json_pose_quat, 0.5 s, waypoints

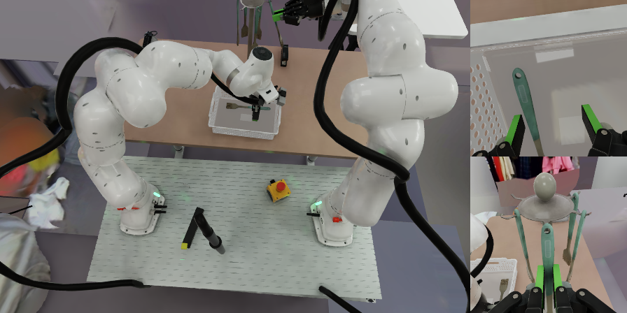R 602 -112 338, 8 92 -39, 100 -9 -1, 13. L 394 -62 15, -1 0 -100, -100 4 1, 78. Camera -258 -5 980, 40 2 -91, 6 -100 0
{"right": {"position": [0.602, -0.112, 0.338], "rotation": [0.376, -0.616, -0.562, -0.405], "gripper": 0.013}, "left": {"position": [0.394, -0.062, 0.015], "rotation": [0.002, 0.694, -0.720, -0.002], "gripper": 0.078}}

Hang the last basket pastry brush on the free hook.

{"right": {"position": [0.601, -0.104, 0.332], "rotation": [0.411, -0.589, -0.537, -0.442], "gripper": 0.000}, "left": {"position": [0.393, -0.061, 0.013], "rotation": [0.001, 0.694, -0.720, 0.000]}}
